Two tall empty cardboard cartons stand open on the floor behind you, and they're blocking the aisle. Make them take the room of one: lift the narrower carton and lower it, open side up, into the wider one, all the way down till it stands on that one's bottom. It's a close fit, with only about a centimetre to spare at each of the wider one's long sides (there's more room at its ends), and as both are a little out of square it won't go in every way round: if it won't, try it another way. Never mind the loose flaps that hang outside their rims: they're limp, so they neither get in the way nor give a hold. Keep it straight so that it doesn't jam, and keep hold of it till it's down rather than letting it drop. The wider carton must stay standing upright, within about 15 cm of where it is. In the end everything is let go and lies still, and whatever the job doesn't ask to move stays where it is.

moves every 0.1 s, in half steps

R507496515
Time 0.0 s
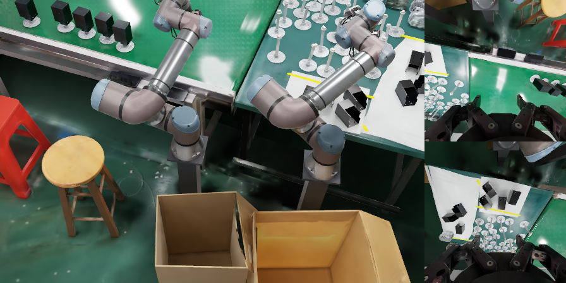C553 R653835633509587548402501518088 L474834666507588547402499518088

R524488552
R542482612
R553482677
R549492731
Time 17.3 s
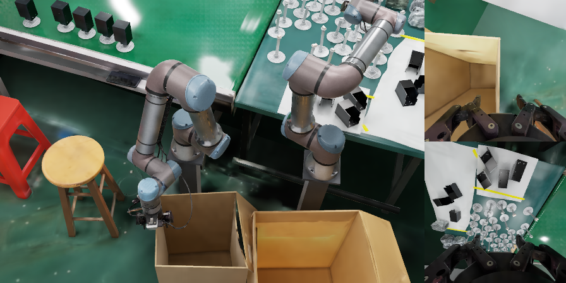C553 R661835675509587548402501518088 L442951476500600500400500494088

L500524500500502500460
L500536500500502500460
L500542500
L500546500500500500474
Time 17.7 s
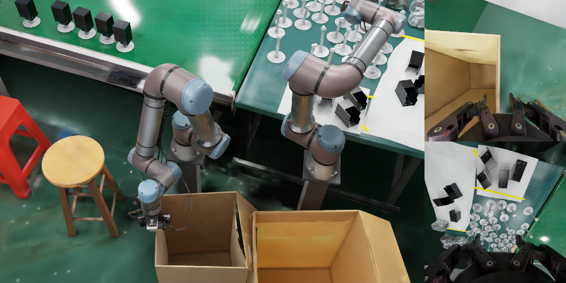C553 R661835675509587548402501518088 L442954476500600500400500495056

L500548500500500500490
L500542500
L500542500
L500542498
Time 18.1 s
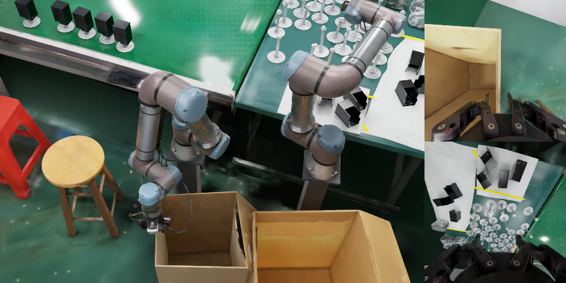C553 R661835675509587548402501518088 L442960476500600500400500495046

L500544498
L498548498
L500548498
L498550498
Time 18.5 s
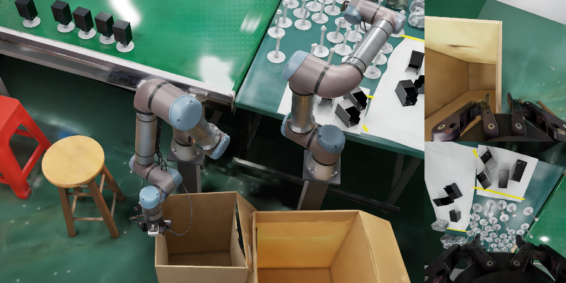C553 R661835675509587548402501518088 L441965476500600500400500495046

L498542498
L498534498
L498526498
L500516498500500500460
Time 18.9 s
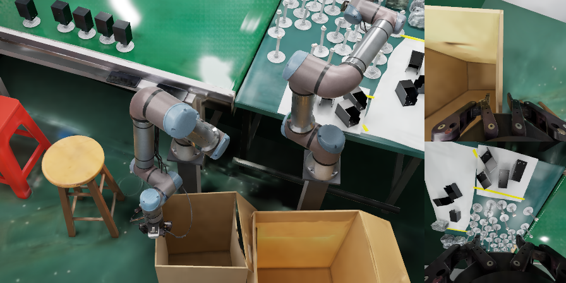C553 R661835675509587548402501518088 L441970476500600500400500495046

L500508498500500500460
L500502498500500500460
hold
L500498498500500500470
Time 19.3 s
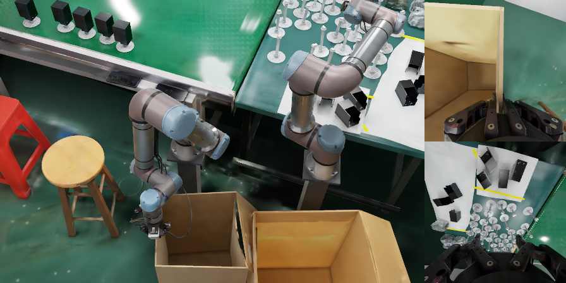C553 R661835675509587548402501518088 L441971476500600500400500495010

L500498498500500500486
L500496498500500500493
L500496498500500500493
L499446496500500490494
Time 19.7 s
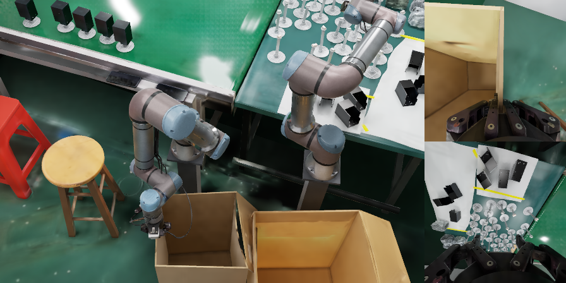C553 R661835675509587548402501518088 L442970476501600500400501495006

L499398494500500480494
L498354488501500482494
L499326486499500486492
L500360488500500490490
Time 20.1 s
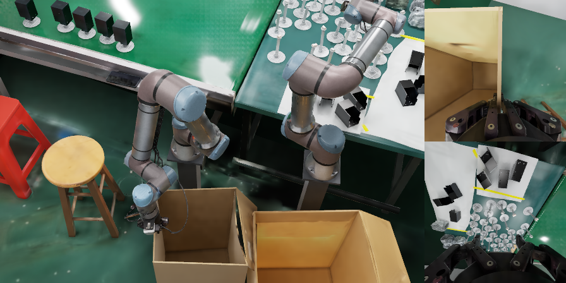C553 R661835675509587548402501518088 L441958475507600501400507495010

L499352486499500496490
L499346482500500498490
L497330476
L496316470
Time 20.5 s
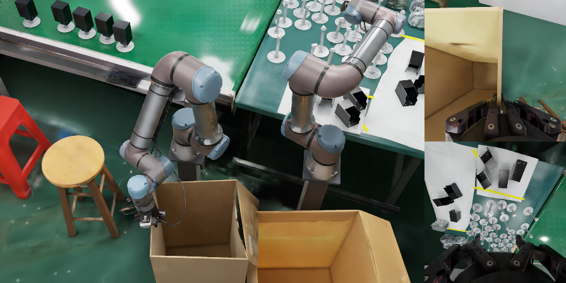C553 R661835675509587548402501518088 L441937473509600501401509495010

L499356476
L499352474
L499346472
L496330468
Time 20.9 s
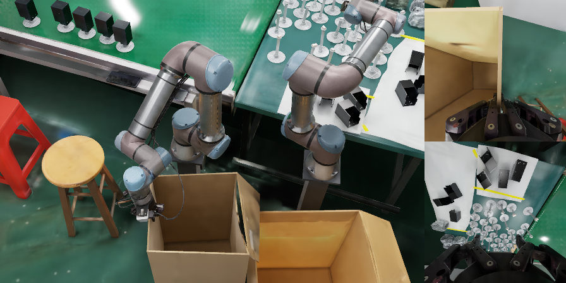C553 R661835675509587548402501518088 L440921470509600501401509495010

L495316464
L497356472
L498352470
L498346468
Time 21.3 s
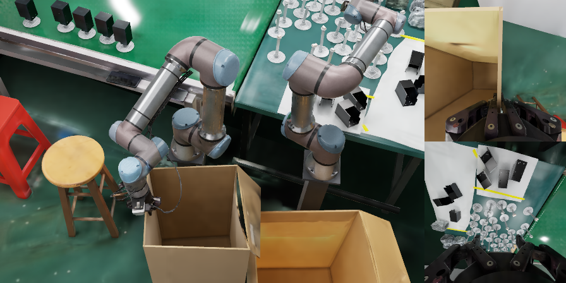C553 R661835675509587548402501518088 L440902467509600501401509495010

L497330464
L494316460
L496356468
L496352468
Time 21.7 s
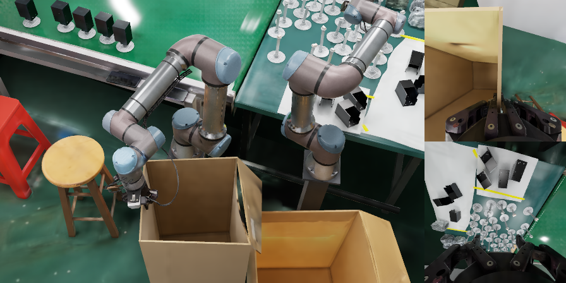C553 R661835675509587548402501518088 L439880462509600501401509495010

L498348468
L497332464
L496320460
L498358470
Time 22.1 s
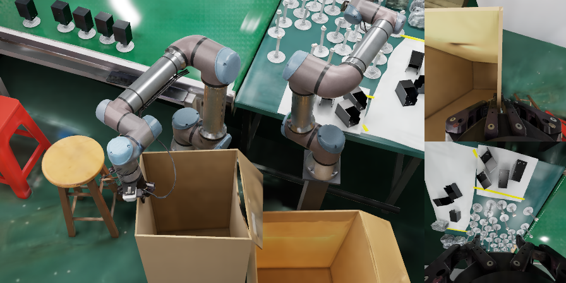C553 R661835675509587548402501518088 L438861458509600501401509495010

L496354470
L496348470
L496332468
L496318466
